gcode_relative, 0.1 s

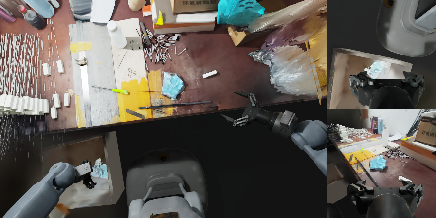R 400 -299 853, 51 66 -56, 79 -61 0, 103. L 139 371 532, -21 -8 -97, -94 -25 22, 103. Camera 334 -26 1646, 9 -2 -100, -13 -99 1

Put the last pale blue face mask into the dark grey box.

T1 G91 G1 X0.0 Y0.0 Z0.0 A0.0 B0.0 C0.0 S103.2
T2 G91 G1 X7.1 Y-8.2 Z26.3 A-1.5 B0.5 C2.1 S103.2
